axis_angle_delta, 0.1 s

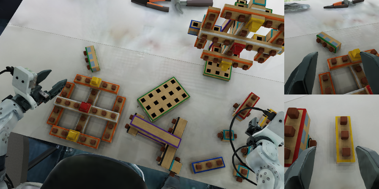R 323 -352 73, 70 -34 -62, -44 -90 -1, 55. L 300 276 144, 90 -30 -31, -31 -95 1, 56. Camera 90 -33 687, 37 9 -92, 24 -97 0

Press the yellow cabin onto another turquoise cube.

right position: -0.5 -0.8 -1.0; rotation: 0.09 1.00 0.02 0.8; gripper: 5.6
left position: 0.0 0.0 0.0; gripper: 5.5
